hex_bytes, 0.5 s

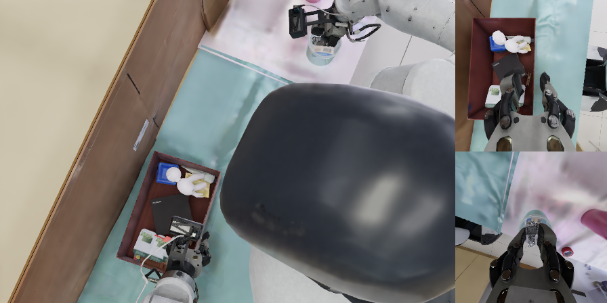R 241 1178 534, -24 97 -4, -1 4 100, 24. L -75 1151 30, 18 71 68, 96 0 -26, 35. Camera 1287, 0 98 20, 100 0 0

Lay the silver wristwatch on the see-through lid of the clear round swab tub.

7F580B8318007FA7F8EC881F83B8557B6807844B7F
